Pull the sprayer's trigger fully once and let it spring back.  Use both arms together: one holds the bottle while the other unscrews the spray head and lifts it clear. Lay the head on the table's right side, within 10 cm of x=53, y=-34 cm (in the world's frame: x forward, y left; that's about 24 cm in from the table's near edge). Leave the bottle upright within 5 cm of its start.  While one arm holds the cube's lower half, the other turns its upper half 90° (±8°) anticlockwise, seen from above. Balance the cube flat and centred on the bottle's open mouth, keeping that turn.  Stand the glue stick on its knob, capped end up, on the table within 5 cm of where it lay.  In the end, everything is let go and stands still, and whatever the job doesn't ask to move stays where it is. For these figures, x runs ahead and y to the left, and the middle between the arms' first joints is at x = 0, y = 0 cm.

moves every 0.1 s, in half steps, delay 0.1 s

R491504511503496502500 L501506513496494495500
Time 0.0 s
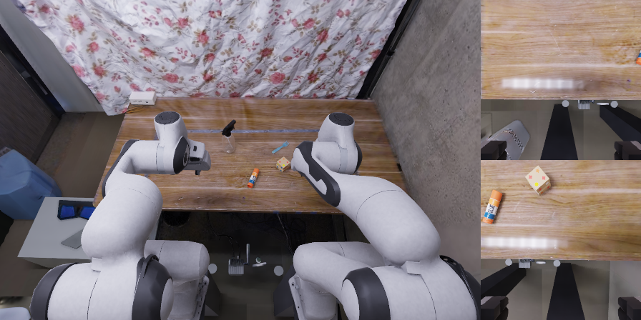C556 R569710375498600496600502498079e571622263 L448710376500600497600500498078e445622264

R480510523508494503500 L503512524489488491500
R463518538514488507500 L508524546482478483500
R450528551518484509500 L511536563473470475500
R438540557518480512500 L514544577468466472500
R434548564518478512500 L513550585464464471500
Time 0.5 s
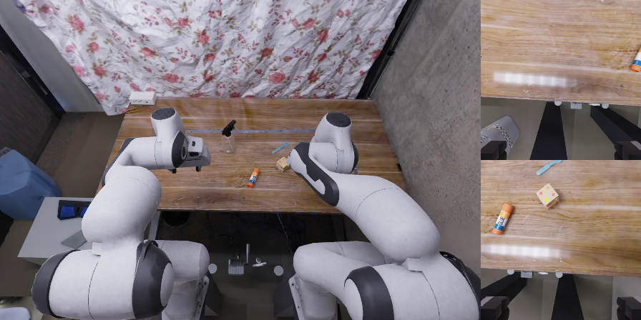C556 R565710381495600506600504504078e572621264 L449711381508599493599492507078e444619271

R449544548512482511500 L510542569469472477500
R450544551512482511500 L511540567469472477500
R448542557517482511500 L515536568468470476500
R457536546513486509500 L513524552473474480500
R454538551515484510500 L512526558474474478500
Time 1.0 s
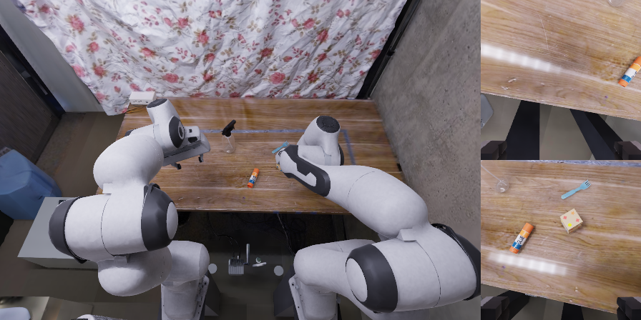C556 R554715391488598518598509516078e573618275 L451718392525595480595481526078e444615295

R448540557517482511500 L515530565471470476500
R458534549512484511500 L512526554476476479500
R454538556513484509500 L511530560474474478500
R448538564515482510500 L512534565471470476500
R458532556514484507500 L510528554476474479500
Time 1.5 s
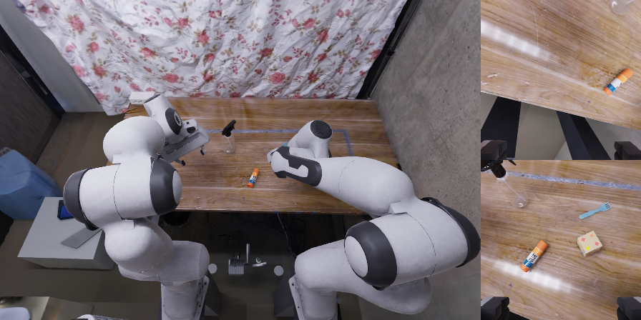C556 R546719398481595526596512525078e574616284 L452722401538588473588475541078e443616311

R454538563514484507500 L508532560474474478500
R449540569517482507500 L511534567472470474500
R459534559516486506500 L511526555476476479500
R454538566517484504500 L510530562474474478500
R449540569518484505500 L511532567472472474500
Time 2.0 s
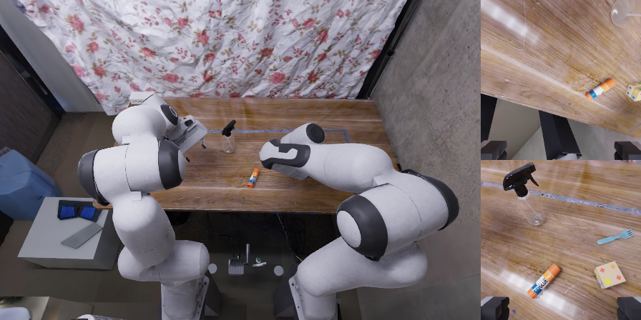C556 R537723408471589536592515537078e572615298 L454727410554578469576471558078e442621326

R459534562515486503500 L508524556477476477500
R455536568518484502500 L507530562475474476500
R450538575519484503500 L508532568473470475500
R460534564518486502500 L507526558476476479500
R454538573518486502500 L508530563475474476500
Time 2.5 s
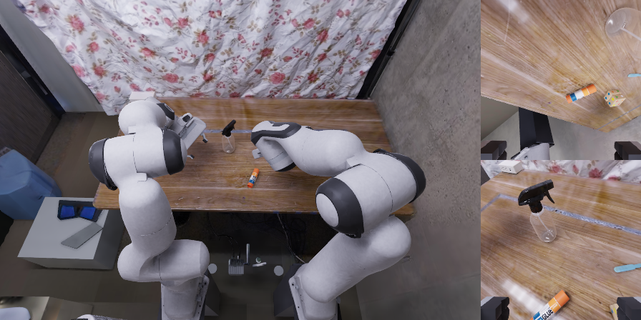C556 R528727418462582543586515549078e563617312 L456732421569565470560471574078e440629341

R447540576520484506500 L510530569472472474500
R455534564517486504500 L510524557477476477500
R450536568518484505500 L510528562475476476500
R445538572520484506500 L512530568474472473500
R456534562517486507500 L512522558478478476500
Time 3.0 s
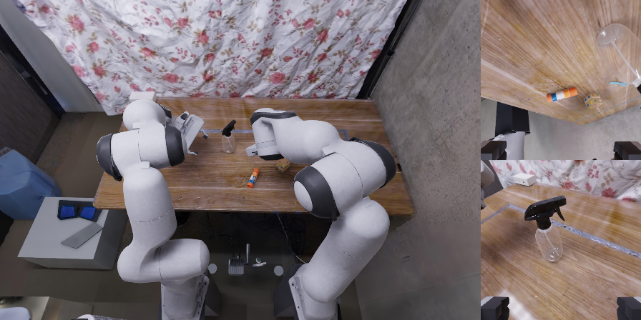C556 R519731427454574549580512558078e554621322 L457737430581553474544475586078e437637351

R455538568520486506500 L511530563476476475500
R453540574522484507500 L512534568473472472500
R462534564517486507500 L512528558478476476500
R460538567519486508500 L514540562476476475500
R459540566522486507500 L518548567474474473500
